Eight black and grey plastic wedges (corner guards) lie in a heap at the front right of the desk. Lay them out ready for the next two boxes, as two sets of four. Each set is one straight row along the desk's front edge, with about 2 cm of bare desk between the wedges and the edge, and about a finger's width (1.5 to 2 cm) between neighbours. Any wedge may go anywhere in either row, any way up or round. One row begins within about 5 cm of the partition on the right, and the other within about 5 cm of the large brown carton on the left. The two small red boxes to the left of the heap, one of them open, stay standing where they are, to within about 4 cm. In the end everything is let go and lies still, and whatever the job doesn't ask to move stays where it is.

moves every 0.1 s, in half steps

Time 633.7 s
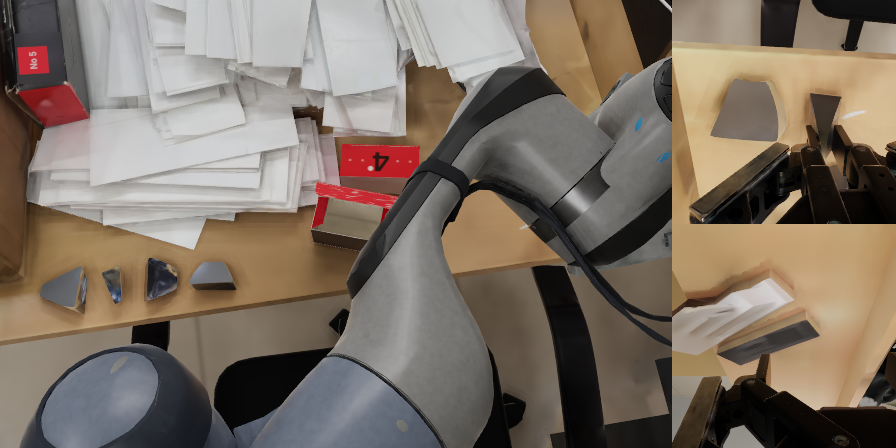C571 R610617354494586550401501485088e617579202 L554712324493599510403495478017e465623246

L501496484499506494490
L499498488498504496490
L497500490498504496490
L497498492
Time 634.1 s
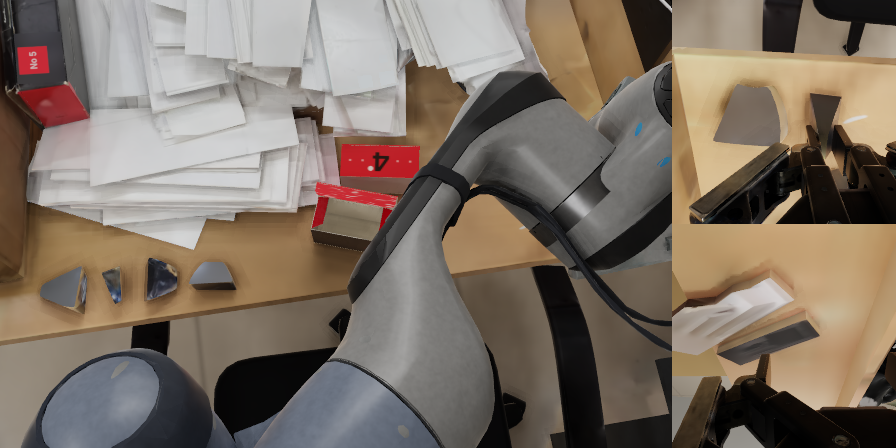C571 R610617354494586550401501485088e617579202 L554712323494599509402496478017e465623245

L497498492498504496490
L497498490498504496490
L497498490500504496490
L497498490500506496490
L495498489
L493498493
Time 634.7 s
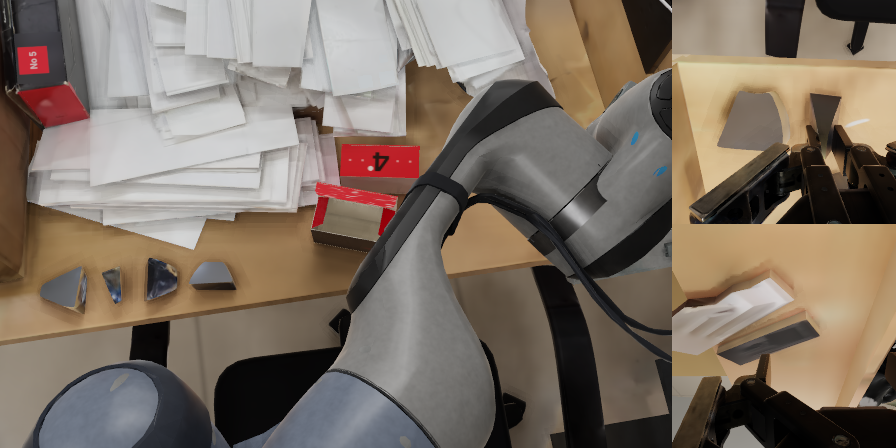C571 R610617354494586550401501485088e617579202 L555712322495599510402498481017e465622243

L492498497
L494500503
L497500506
L500502504
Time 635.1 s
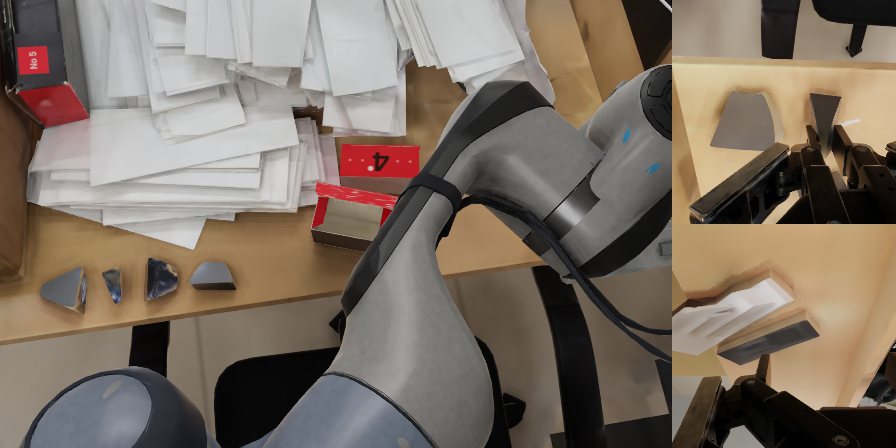C571 R610617354494586550401501485088e617579202 L553712322496599509402498481017e465621242

L504502502
L504502502
L504502502
L504500502
L504500502
L504500502
L504500502
L504500502
L502500502
L502502504
L500502504
L500502504
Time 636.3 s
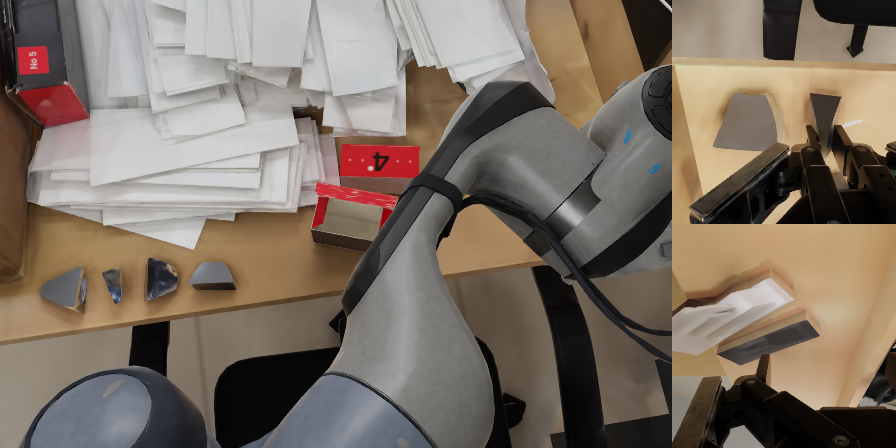C571 R610617354494586550401501485088e617579202 L554712322496599509402498481017e465621242

L500504504
L500504502
L500504502
hold
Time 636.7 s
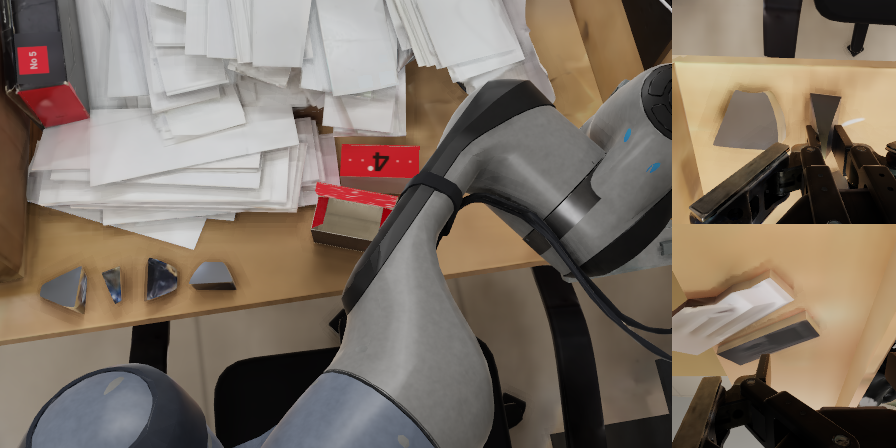C571 R610617354494586550401501485088e617579202 L554712322496599510402498481017e465621242

hold
hold
L498498498500498502519
L498498498500498502519
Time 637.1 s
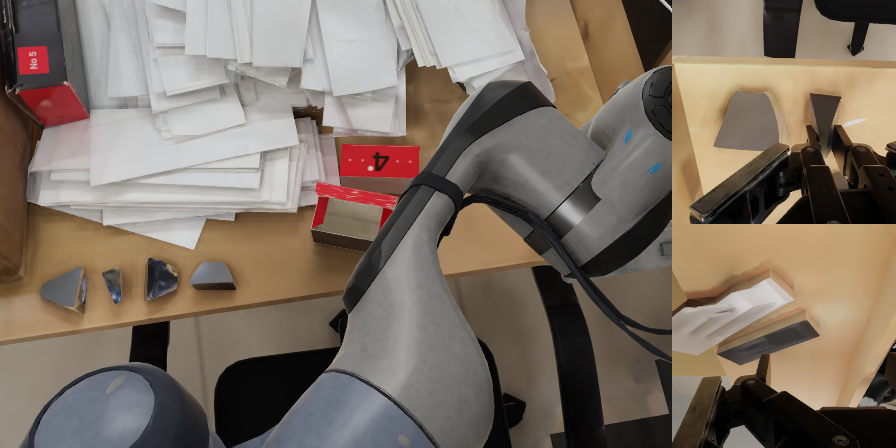C571 R610617354494586550401501485088e617579202 L554712322496599510402498481021e465621243

L498498498500498502519
L496498500500498502510
L496498502
L496498502
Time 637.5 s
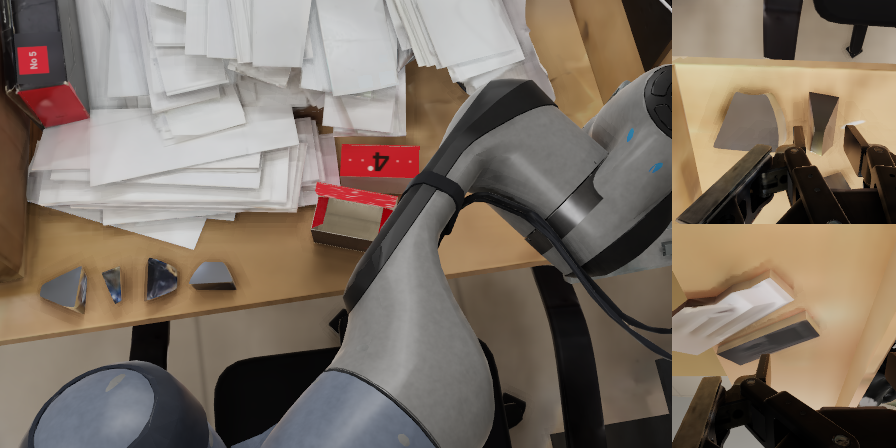C571 R610617354494586550401501485088e617579202 L554712322496599509402497480036e465621243

hold
hold
hold
L500492500
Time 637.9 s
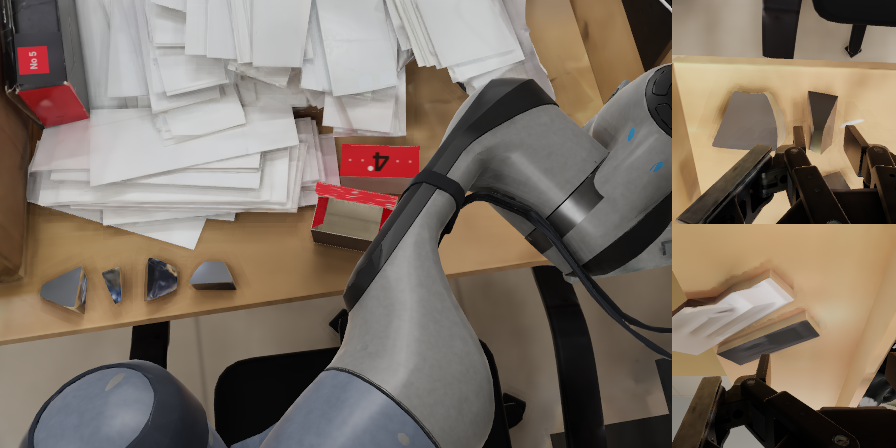C571 R610617354494586550401501485088e617579202 L554712322495599509402497480036e465621243

L500486500
L498472502500498498500
L495460506501494494500
L489456515503480486507
